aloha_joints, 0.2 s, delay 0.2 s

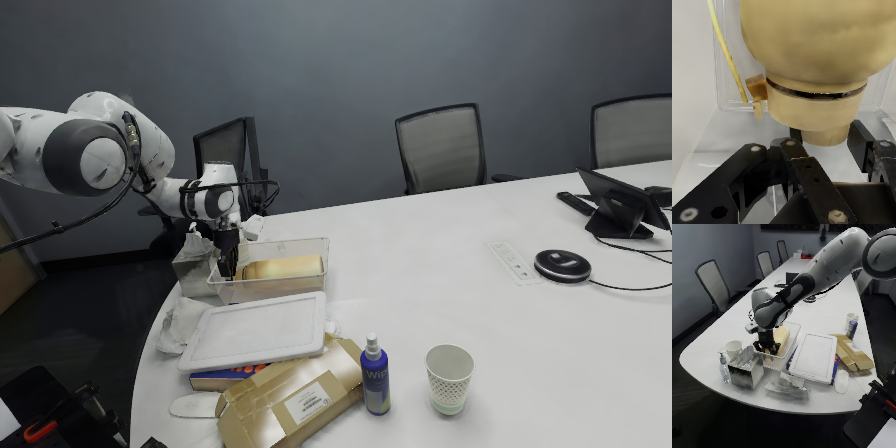R joints 11 68 11 -70 -8 129 -104, 647 247 60, -15 3 -99, -81 -57 11, 39. Camera 132 -537 658, 71 52 -46, 54 -83 -11
[0.199, 1.193, 0.187, -1.218, -0.138, 2.248, -1.819, 0.44]

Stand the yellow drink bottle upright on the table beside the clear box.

[0.194, 1.217, 0.193, -1.201, -0.124, 2.297, -1.825, 0.61]
